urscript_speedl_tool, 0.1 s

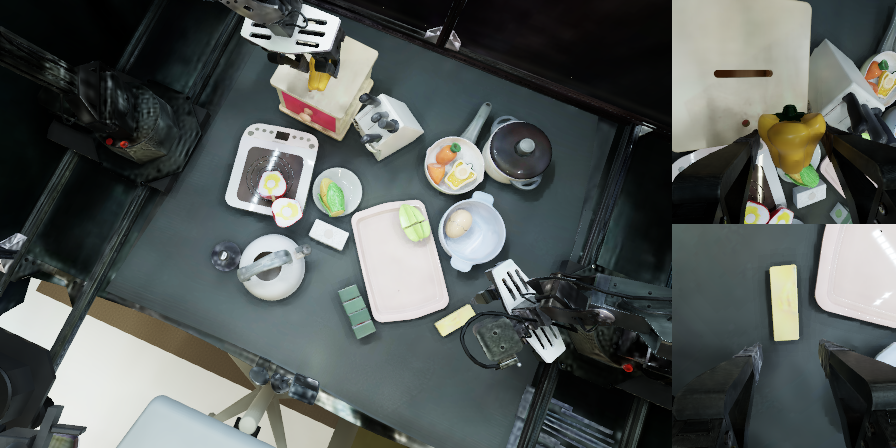R 260 648 -56, -31 94 -16, -47 0 88, 43. L -23 539 336, 42 90 9, 85 -36 -39, 44. Camera 721, 0 99 16, 100 0 0

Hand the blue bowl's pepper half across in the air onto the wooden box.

speedl(in_tool([-0.011, 0.002, -0.008, -0.07, 0.00, 0.13]), a=5) # right
rq_move(94) # right
speedl(in_tool([0.072, -0.061, 0.029, 0.45, -0.24, -0.44]), a=5) # left
rq_move(98) # left
